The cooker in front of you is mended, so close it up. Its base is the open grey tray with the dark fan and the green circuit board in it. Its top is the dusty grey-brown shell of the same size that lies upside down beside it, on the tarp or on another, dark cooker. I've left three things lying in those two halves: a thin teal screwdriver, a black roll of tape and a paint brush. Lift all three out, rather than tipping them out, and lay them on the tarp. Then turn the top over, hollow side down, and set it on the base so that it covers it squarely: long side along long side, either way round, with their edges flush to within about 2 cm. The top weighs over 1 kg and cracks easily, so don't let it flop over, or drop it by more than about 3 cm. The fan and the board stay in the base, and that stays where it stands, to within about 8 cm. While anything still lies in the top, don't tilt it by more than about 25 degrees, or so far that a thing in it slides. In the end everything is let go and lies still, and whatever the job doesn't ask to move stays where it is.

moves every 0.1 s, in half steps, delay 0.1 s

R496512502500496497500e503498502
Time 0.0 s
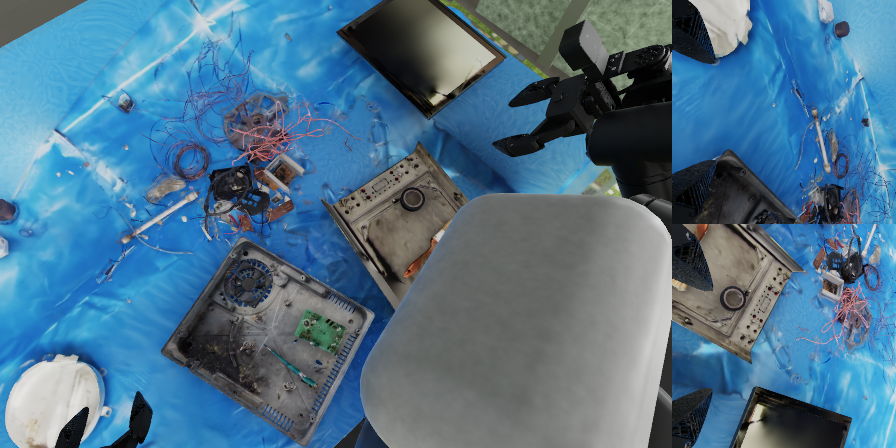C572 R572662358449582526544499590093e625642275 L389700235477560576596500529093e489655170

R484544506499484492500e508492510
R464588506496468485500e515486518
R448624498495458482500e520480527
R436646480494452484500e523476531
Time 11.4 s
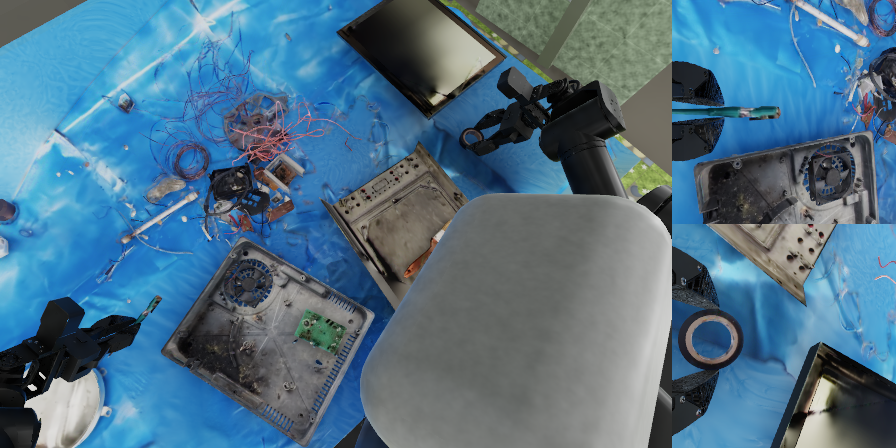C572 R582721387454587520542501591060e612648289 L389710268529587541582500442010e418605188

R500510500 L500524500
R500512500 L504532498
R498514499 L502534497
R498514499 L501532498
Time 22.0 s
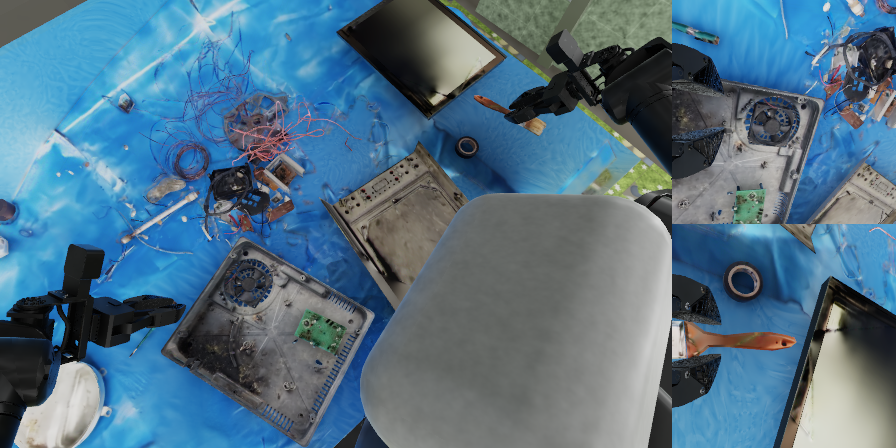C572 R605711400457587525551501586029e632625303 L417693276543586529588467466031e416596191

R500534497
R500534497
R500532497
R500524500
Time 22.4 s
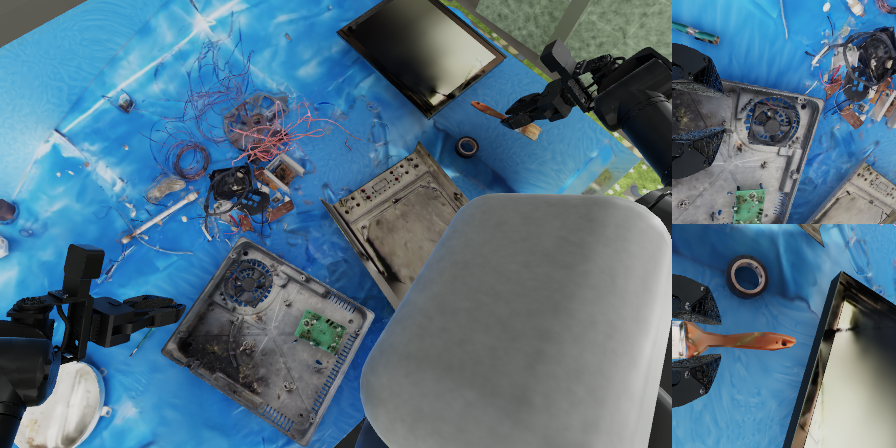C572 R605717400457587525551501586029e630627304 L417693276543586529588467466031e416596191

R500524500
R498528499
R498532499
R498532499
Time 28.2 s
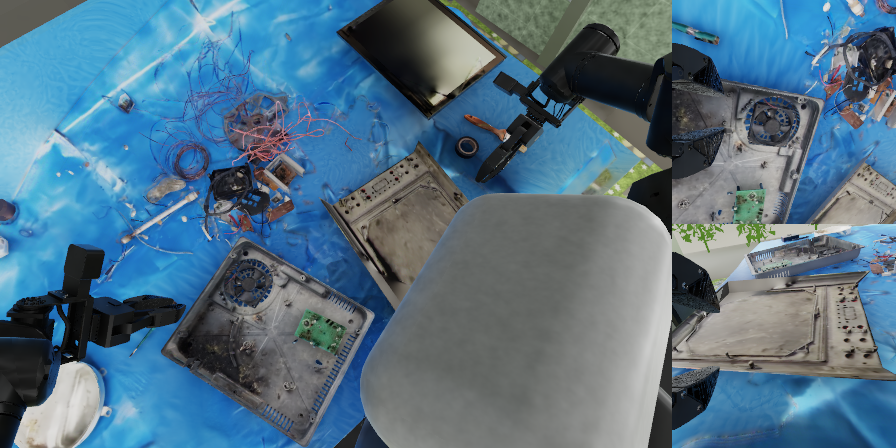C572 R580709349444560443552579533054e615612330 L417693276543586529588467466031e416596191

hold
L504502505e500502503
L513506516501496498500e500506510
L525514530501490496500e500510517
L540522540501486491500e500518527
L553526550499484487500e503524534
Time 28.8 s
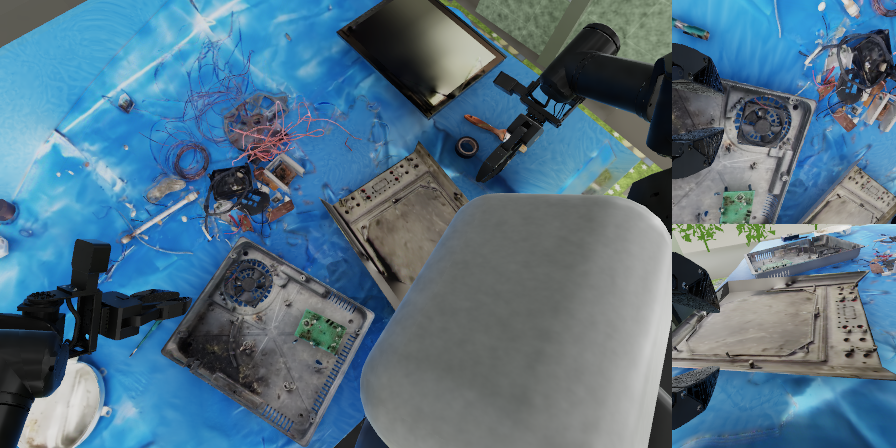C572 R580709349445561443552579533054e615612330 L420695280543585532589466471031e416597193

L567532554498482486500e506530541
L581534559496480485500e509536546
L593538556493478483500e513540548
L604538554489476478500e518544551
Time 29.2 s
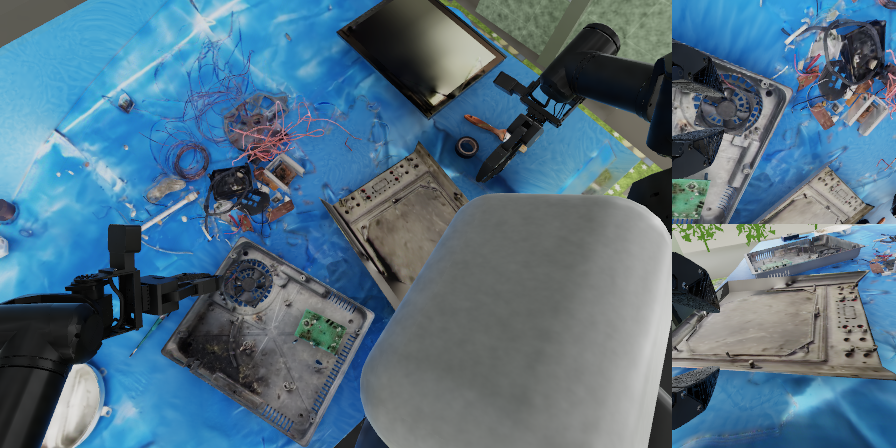C572 R580709349445561443552579533054e615612330 L434701292546581537589456485031e418603202

L616538547484478477500e522548552
L624536539482478477500e526552550
L635528531480480473500e531552546
L637524521477484474500e535552544
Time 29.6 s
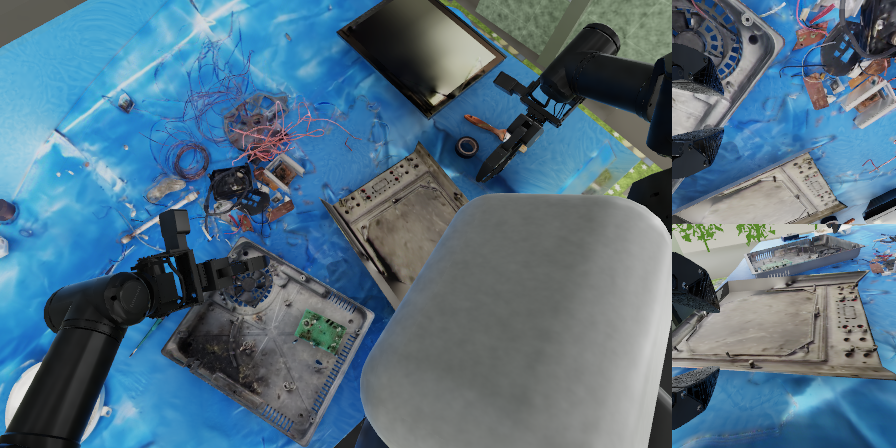C572 R580709349445561443552579533054e615612330 L458708302553577536581442506031e422613212

L636516512476486476500e537550541
L635506507477490474500e538548536
L625498500477494474500e539544532
L614492497477496477500e536540528
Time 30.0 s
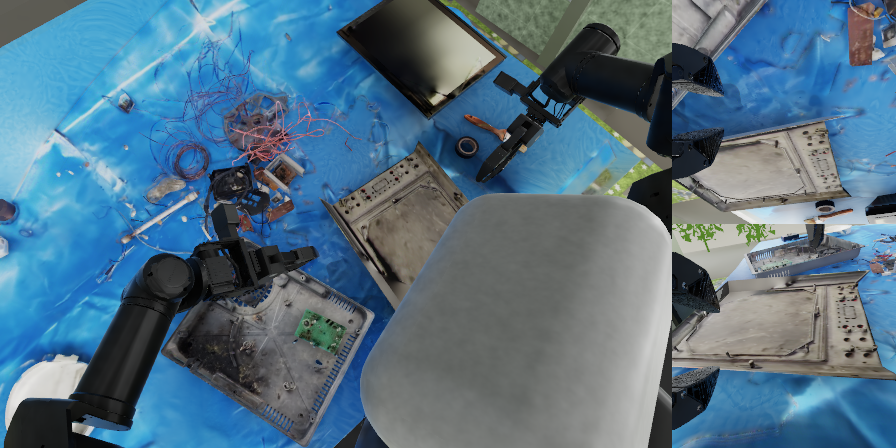C572 R580709349445561443552579533054e615612330 L485710304563572529568431524031e429622220

L598488496479496481500e534532521
L581486493484498484500e527526514
L558488494489500488500e520520509
L534492497494500491500e513512506
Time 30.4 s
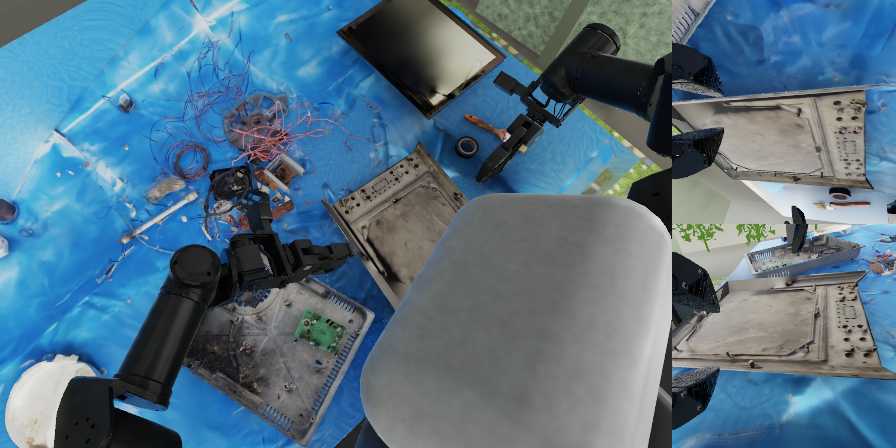C572 R580709349445561443552579533054e615612330 L504708303572567521558427535031e436628224

L513496499e504504501
hold
hold
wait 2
R500512500500500500476 L501512498
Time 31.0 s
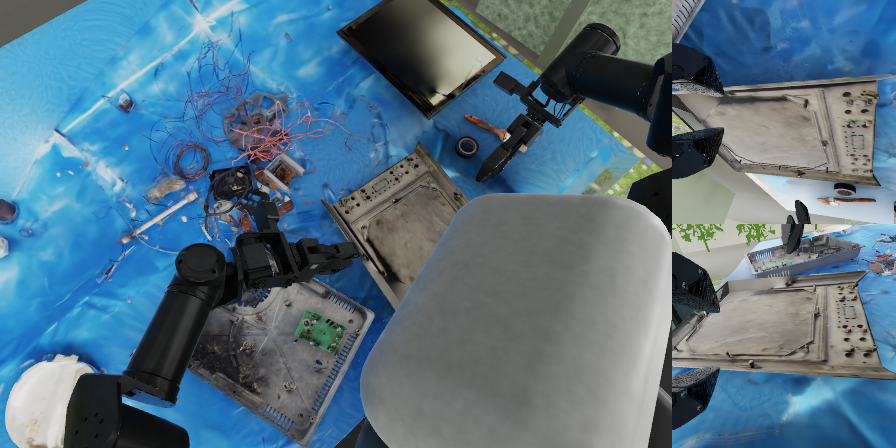C572 R580709349445561443552579533054e615613330 L507707303573565520556426536031e437630225

R498524499500500500476 L501524498
R495528497499500502481 L504532498
R495528497499500502493 L504532498
R496528499 L504532498
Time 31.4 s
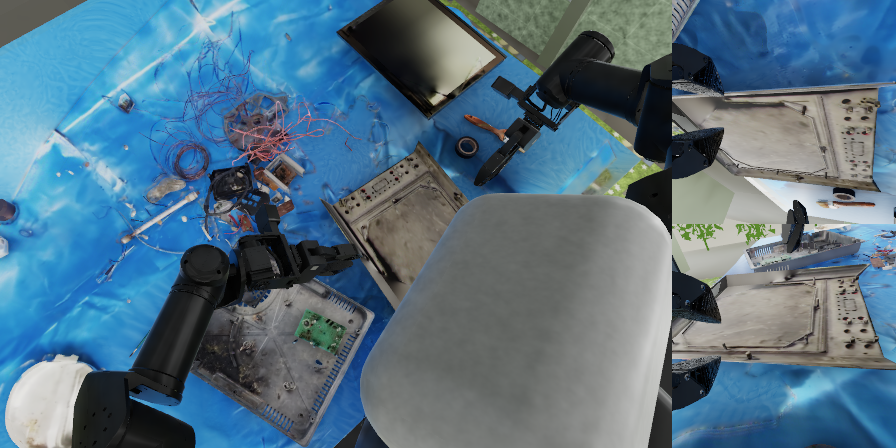C572 R580714350445561443552579534032e612616330 L507711303574565520556425536031e439631226

R494528498 L501532498
R494522498 L502524497
R492518494 L508522499
R487520491 L513524502
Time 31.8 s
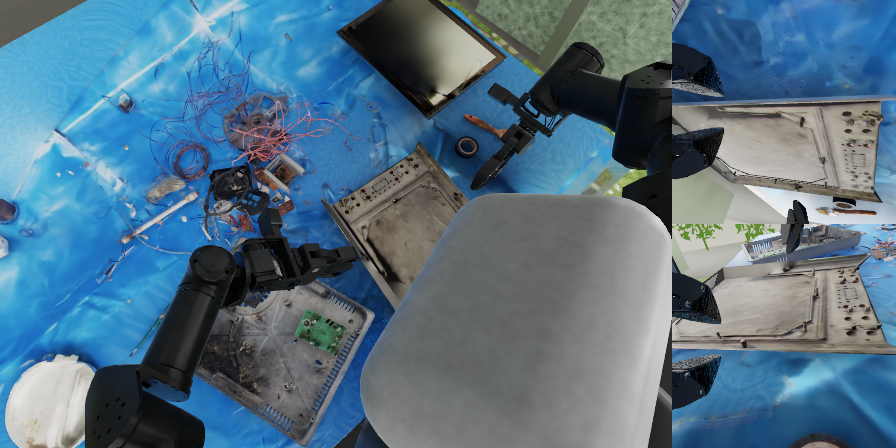C572 R580719349444561443552579533031e608621329 L507716303574565520556425536031e441632228

R485524487 L518528503
R484524484 L518528503
R486522485 L518526503
R486520488 L515524503
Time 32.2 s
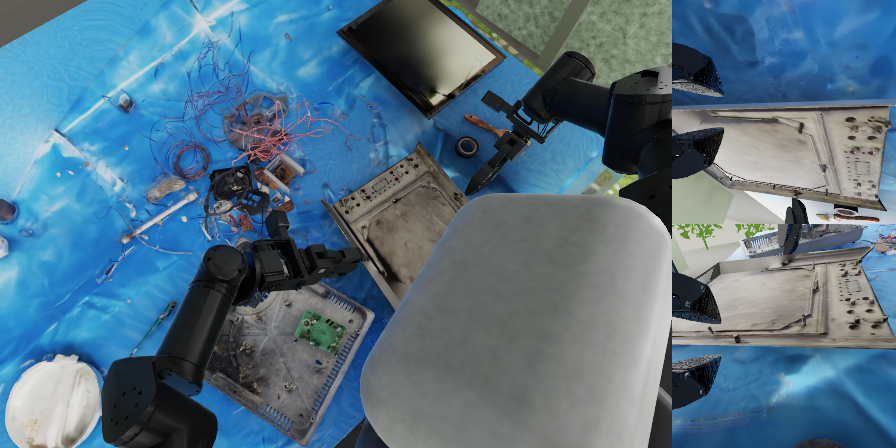C572 R577723347445561443552579534031e605623329 L510721304574565520556425536031e444634231

R490516490 L510520502
R488514489 L512516501
R488512489 L513516502
R488508489 L512512501
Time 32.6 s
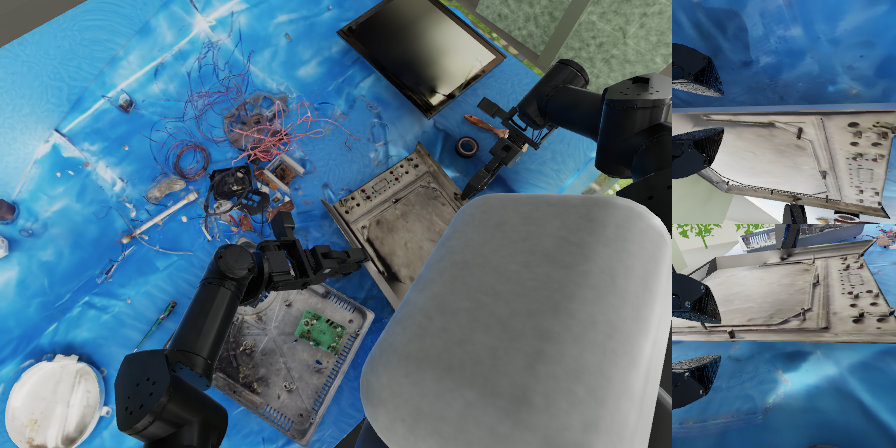C572 R576727345445561443552578534031e604625328 L513725305574565520556425536031e447635233

R491504491497500500469 L506508499499500502469
R493500495497500500469 L502504501499500502469
R497500498500500500478 L502500501500500500479
R496498499500500500492
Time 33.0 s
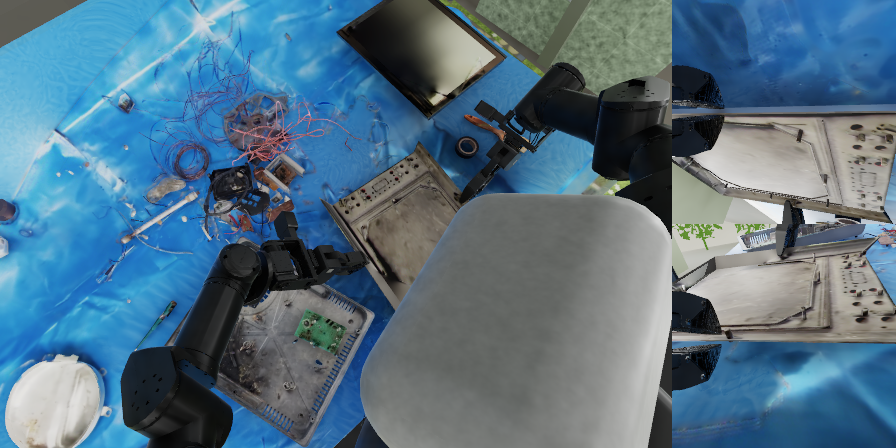C572 R575728344445561443552579533009e603626328 L514726305573565520556426537005e448635233

R496498499499500502492
R496498499499500502492
R497486500 L502488501
R497476500 L500478500
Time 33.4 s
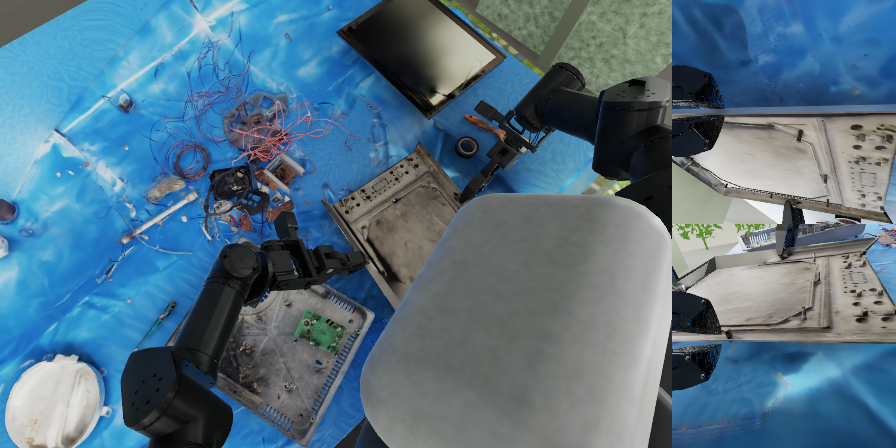C572 R575727344445561443552579533009e604625328 L514726304573565519556426537005e448635233

R497458500 L502458501
R498448503 L502444504
R498464503 L503460507
R498486503 L501482506
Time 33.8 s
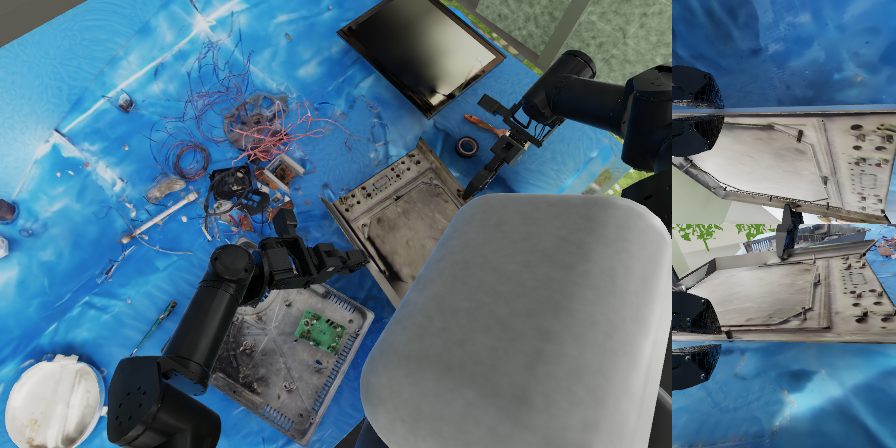C572 R575720344445561443552579533009e611620328 L514719304573566519557426537005e445635230

L502492501
L503492502
L503492502
L503492502
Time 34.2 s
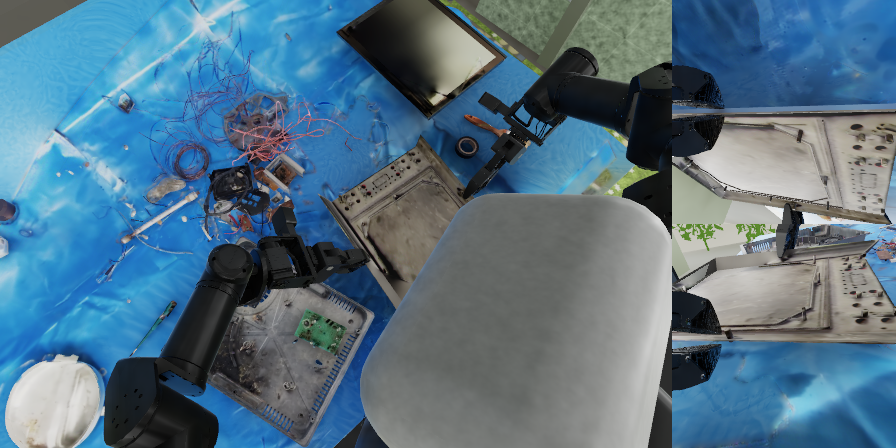C572 R574720344445561443552579533009e612619328 L514719304573566519557426537005e444634230

L503492502
L503494502
L503496502
L502496501
L502496501
R478482487505500503492 L481480489506500502497
R457466475508500506492 L461464475509500504497
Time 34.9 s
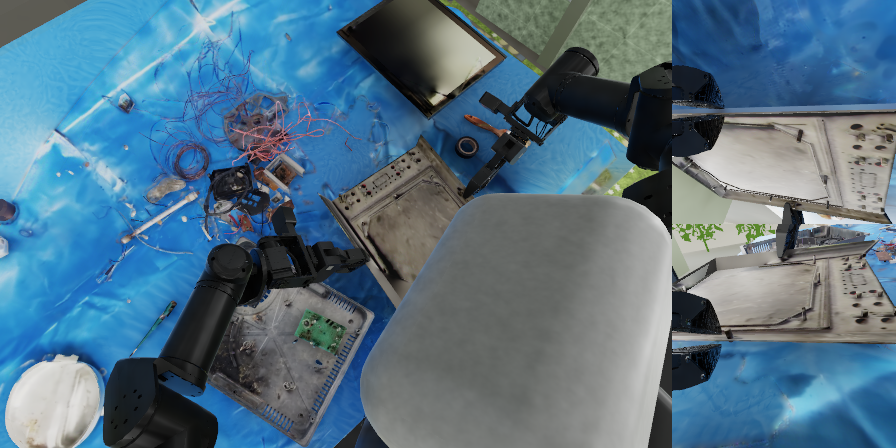C572 R574719344444561444552579534009e613617328 L513718304573566520557426536005e443634228

R442450461511498508492 L442452464511500508496
R436446455513498509492 L436448460515500510496
R430438451514498512492 L429442455516500511496
R424436444515498513492 L424438452516500511496
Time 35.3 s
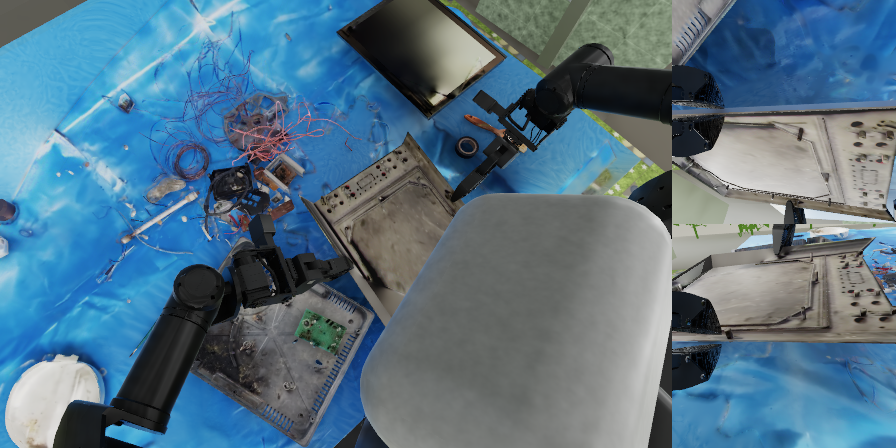C572 R562709338440563450548578541009e624605326 L502708297569567526561426530005e433629214

R422432440516496511492 L421436449518500513496
R422432440516496511492 L418434450518500513496
R419432441518498515492 L418434450522500513496
R420434439520498517492 L418434450526500516496
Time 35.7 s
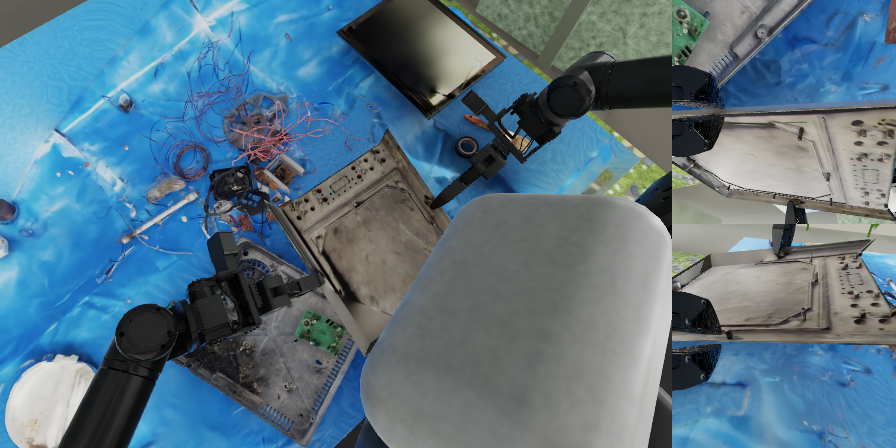C572 R546696328435564458541575552009e630589325 L486694287564569535567428520005e424619195

R427436437523496519492 L424436449527498517496
R430438439527496521492 L428438449531498519496
R438446442526496523492 L437444454533498523496
R445454447526496523492 L444452458533500523496
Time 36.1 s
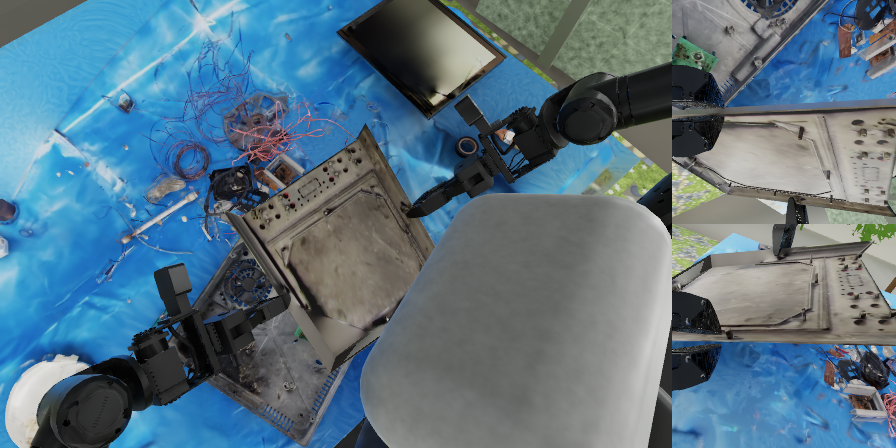C572 R530683319426560470529569567009e631577324 L471682277555567549575434505005e422605173

R455460453527496524492 L452458464532500520496
R459462457527496524492 L460462467532500520496
R466468461526496523492 L469468468532500520496
R466472464527494524492 L471474468532500520496
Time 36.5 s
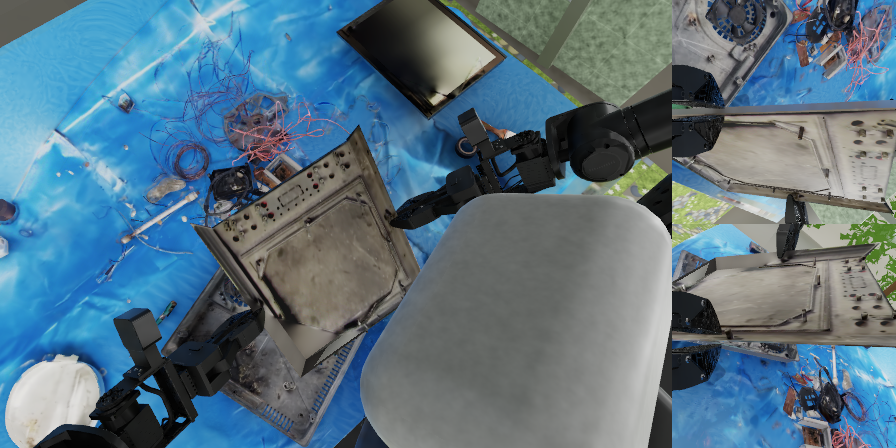C572 R520675313417552481516556581009e632576323 L461672270546561565585448490006e427590156

R470474467526494526492 L475476470529500521496
R473476469526496526492 L479478471529500521496
R477478474524496524492 L483482476529500518496
R477482477522496521492 L486486475526502516496
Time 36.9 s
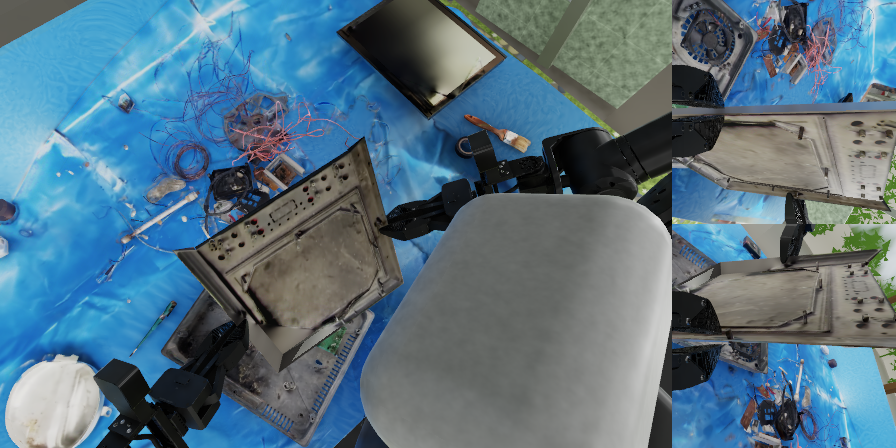C572 R515670308410541487505539592009e633582323 L455667265537551577591465479006e433579148

R481486482516498516492 L490490483520502514496
R480486483519496518492 L487490484521502515496
R475484483524494524492 L485488482529502518496
R482486485515496518492 L492494484521502512495
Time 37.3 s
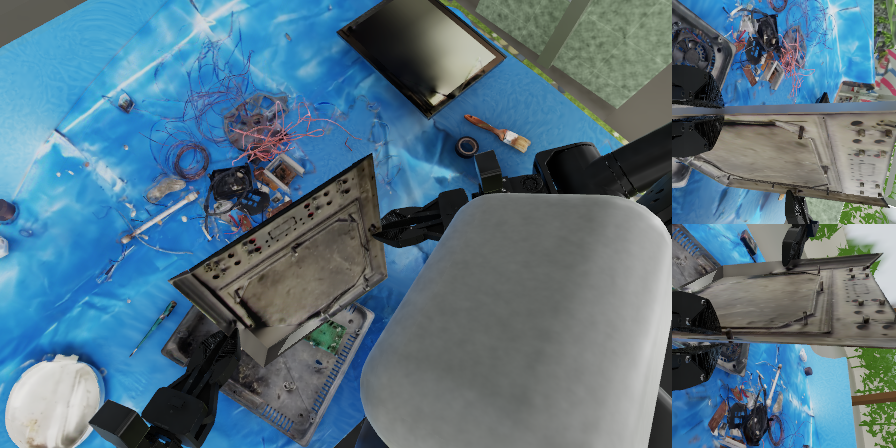C572 R511667305405531490498524597009e633590322 L452664262533541585594480473006e435578146

R483490486516498516492 L492498484518502513495
R476486486526496523492 L487492484528504520495
R473492483528492527492 L485498480531504522495
R474496484529492525492 L488504479531506522495
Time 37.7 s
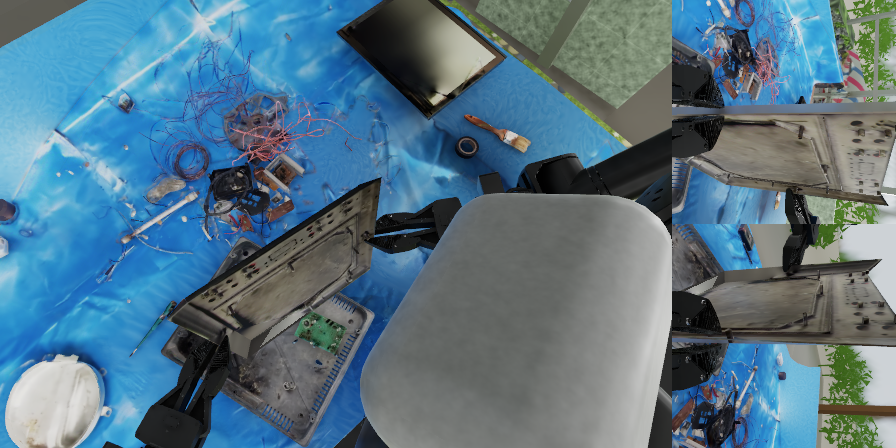C572 R507666303402520490492507599009e632600321 L449663259530530591595497470006e434581147

R474496489530492526491 L489506480530506523495
R471496492530492526491 L489508480530506523495
R473500493530492526491 L492514480528506522495
R473500493530492526491 L494518481527508524495
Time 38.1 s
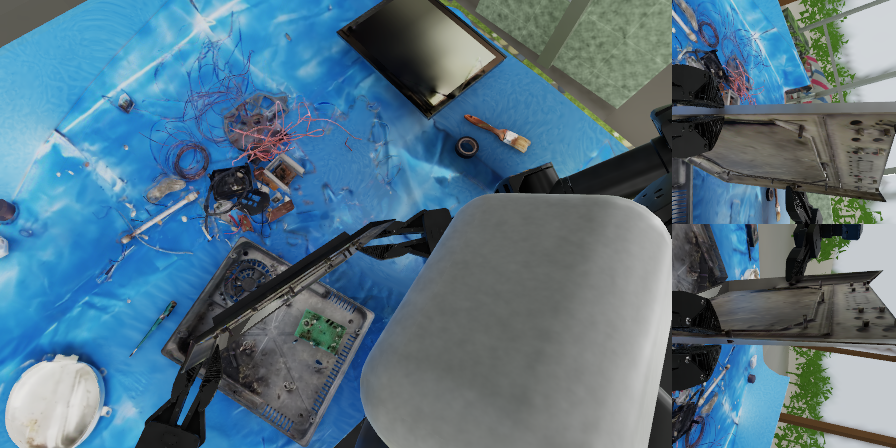C572 R503668300401506487486483598010e628612319 L445664256529515595593520469006e431592151

R473504496529492525491 L495522482526508523495
R472504498527492524491 L495524482524508524495
R480498501517496517491 L499518487516506516495
R481498499517494517491 L501518488514506515494
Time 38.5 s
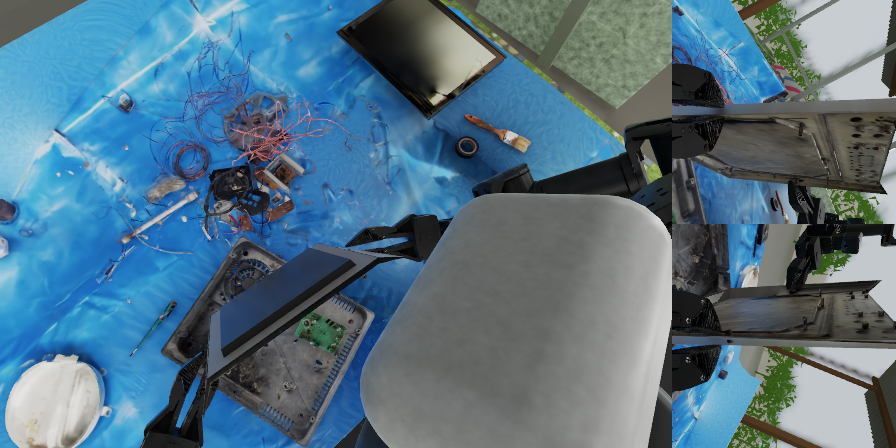C572 R499672299402496481483462591010e623624316 L442668254530503595587541471007e429603158

R481502496521492522491 L500520486519506518494
R480502498517494517491 L499520487516506516494
R480502498517496517491 L499520487514506515494
R479502495522494521491 L500522486518508520494
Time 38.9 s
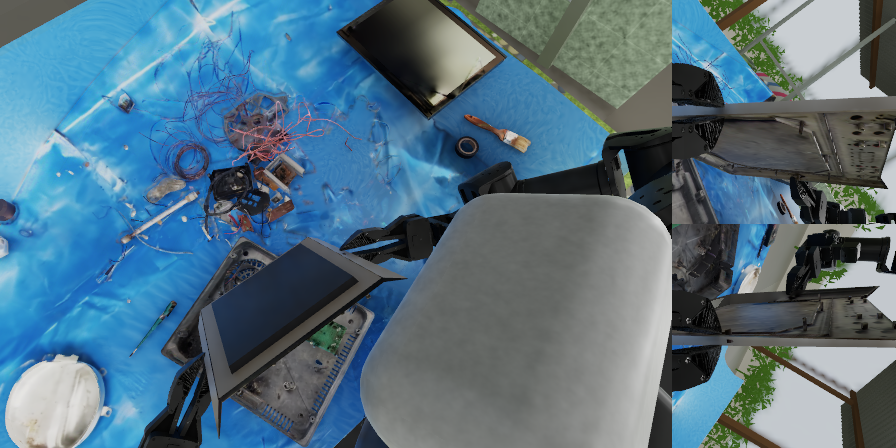C572 R497676298404490475483448584010e617631315 L441671252532495594580555475008e429610163

R480500498517494517491 L501520488513506516493
R480500498517494517490 L499520492513506516493
R480506493522492521490 L499524487514506522492
R480504493520492517490 L497522490511504520492
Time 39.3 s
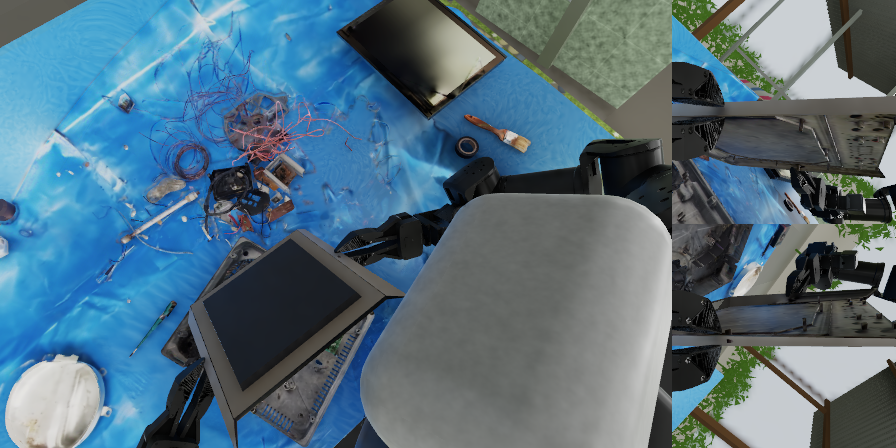C572 R494679298406484468486434574010e609637314 L440675250537490592570568479010e429616167

R479502492518492515490 L498520489511506520505
R480506491522492518490 L499524487513508524500
R481504492518492515490 L500520490509506519500
R480504493518492515490 L499518492508504520514
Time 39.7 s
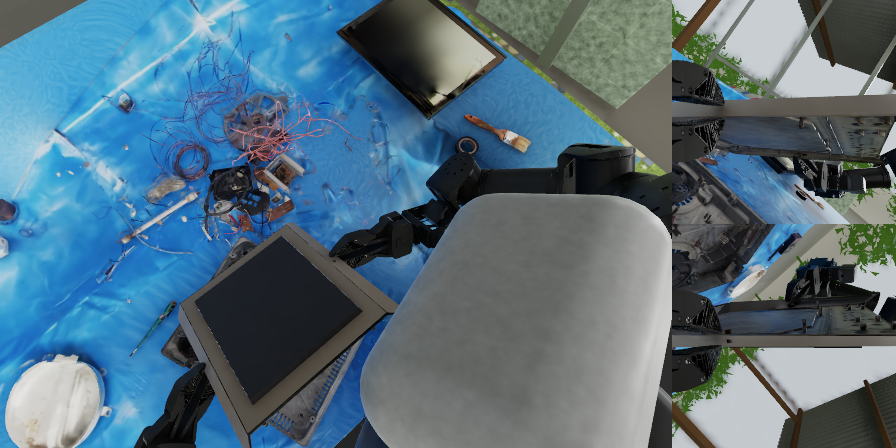C572 R491683297410482461490422561011e601641314 L438680248542489590557581483012e430619169

R478508489522490518490 L498522489508506527500
R481506489515492513490 L497514490508504520496
R481506492515492513490 L496510492507502522493
R481514489521492515490 L497516490505504528494
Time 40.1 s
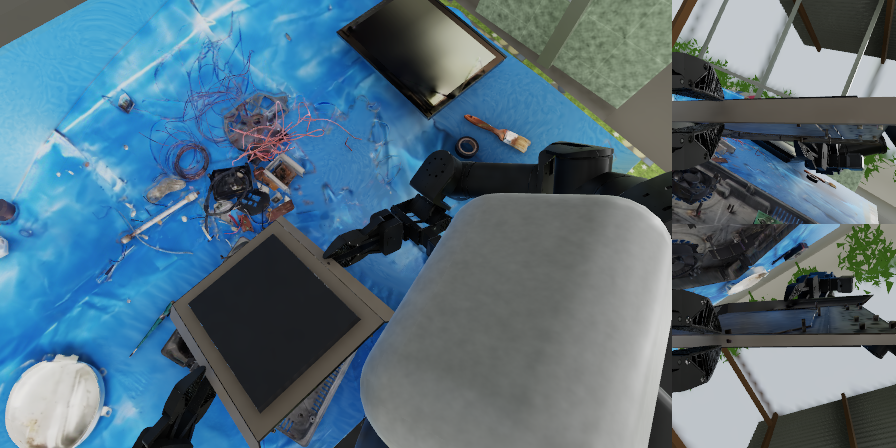C572 R488686297413480454494413549011e593643315 L438685246546493588541590486019e430619169

R485510487515492510490 L498512489502504521500
R484506489515492510490 L501514488499502522500
R482512487521490512490 L503518485497502532500
R485504487513492509490 L504510488498502520509
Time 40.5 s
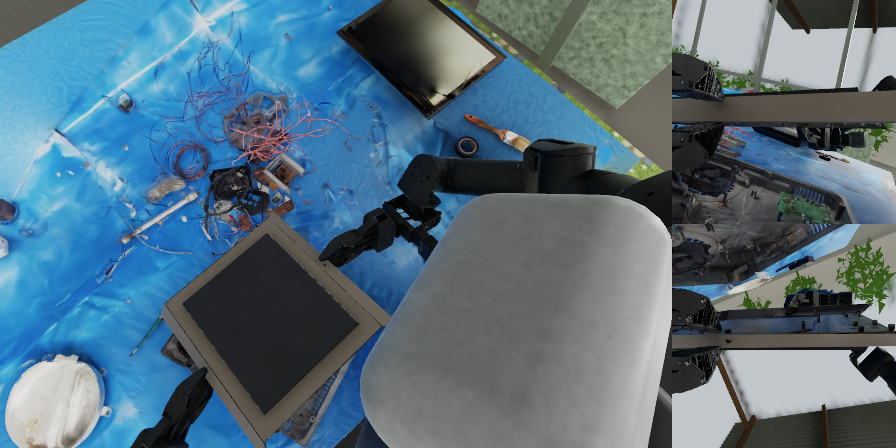C572 R486690297417481448499406535013e587643316 L436689245548502588521597486021e429616166

R484504489511492508490 L506508487497502518514
R482512490518490510490 L508518489495502528500
R484506489513492509490 L505506489497502518496
R487508491514492505490 L504504491500498514500
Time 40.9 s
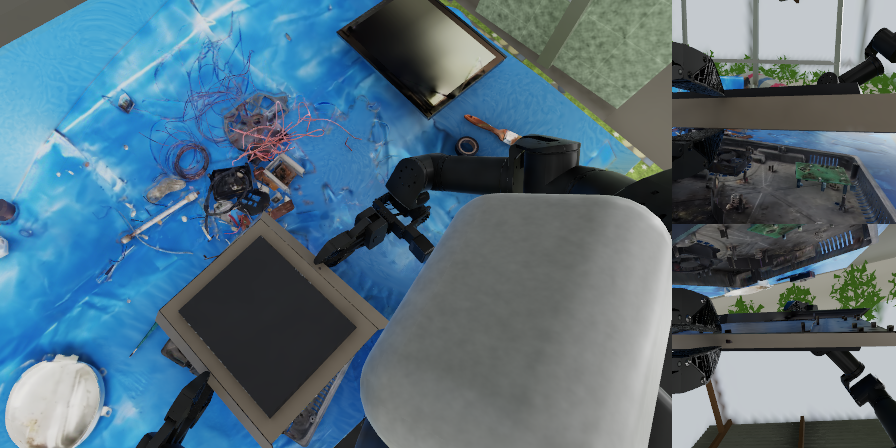C572 R483693296421483442502403524013e581643318 L436693243547515587503598482032e429609161

R487516491518492503490 L506512492498496520500
R484514489519490504490 L509516487495498521500
R486500488509494504492 L510510485495502511500
R487500491509494501500 L512510486497500505500
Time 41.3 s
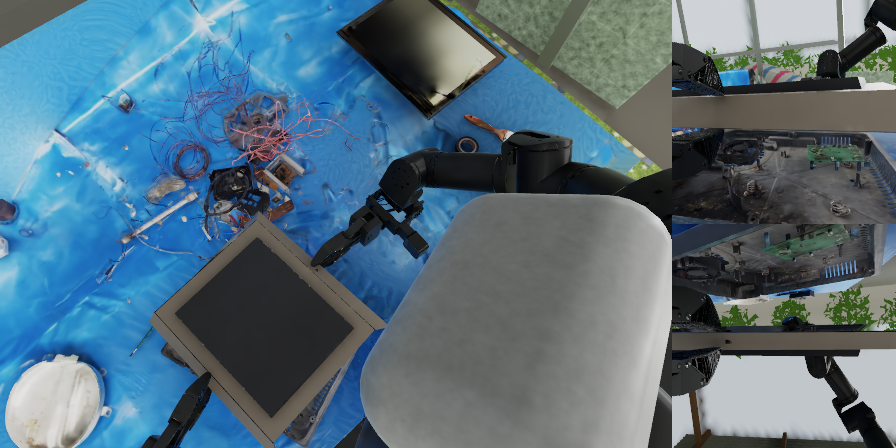C572 R482697296423491437502401512016e579642319 L436695243542523588489597480033e429605157

R487504491513492499500 L512514489497498508514
R485502490514492498506 L515516486495498507500
R487502491514494498500 L512508489498498506496
R490502493510494500500 L511504491499498504489
